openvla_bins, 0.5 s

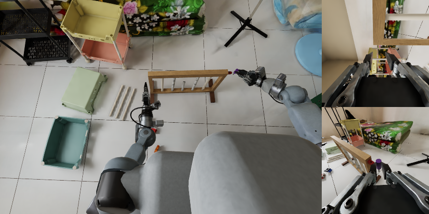R 432 -202 982, -63 -51 59, 72 -67 19, 15. L -84 -123 984, -4 -96 28, 1 28 96, 36. Camera 1201, 0 -28 -96

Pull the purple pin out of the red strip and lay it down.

119 131 137 128 128 128 0 128 128 128 128 128 128 87
